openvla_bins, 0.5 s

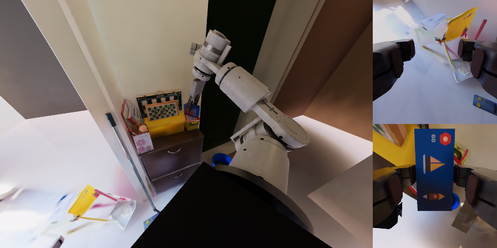R 47 -149 981, -21 69 69, 61 -46 64, 87. L -778 709 579, -55 27 79, 64 -47 61, 102. Base. Head -50 36. Camera 670, -1 -81 -58

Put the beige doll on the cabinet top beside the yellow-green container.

139 89 90 129 127 127 219 128 128 128 128 128 128 255 128 128 129 128 128
